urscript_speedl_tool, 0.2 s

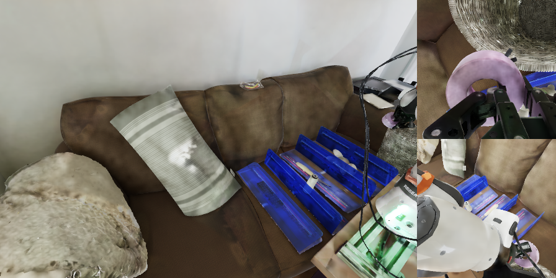R 1004 515 893, 17 90 41, -2 41 -91, 22. Camera 883, 3 59 81, 100 -5 0

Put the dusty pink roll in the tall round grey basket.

speedl(in_tool([0.133, -0.008, 0.041, 0.03, 0.04, 0.05]), a=5)
rq_move(255)
